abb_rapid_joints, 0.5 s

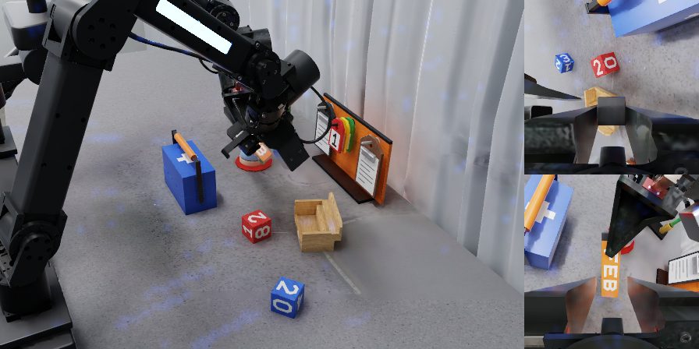R joints 9 114 79 -27 -36 93, 435 -73 161, 25 65 -72, 90 11 41, 35. L joints -18 141 121 -62 44 0, 437 -19 144, -15 -69 -70, 30 65 -70, 24. Camera 23 -833 611, 41 74 -53, 87 -49 0
T_ROB_R: MoveAbsJ [9.5,114.0,79.2,-27.0,-36.4,92.5], vmax, fine, tool0;
T_ROB_R: g_MoveTo 34.7;
T_ROB_L: MoveAbsJ [-18.3,141.2,120.8,-61.7,44.3,0.3], vmax, fine, tool0;
T_ROB_L: g_MoveTo 23.8;

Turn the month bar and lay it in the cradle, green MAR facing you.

T_ROB_R: g_MoveTo 36.1;
T_ROB_L: MoveAbsJ [-17.9,141.2,119.7,-61.1,45.8,-2.3], vmax, fine, tool0;
T_ROB_L: g_MoveTo 14.0;
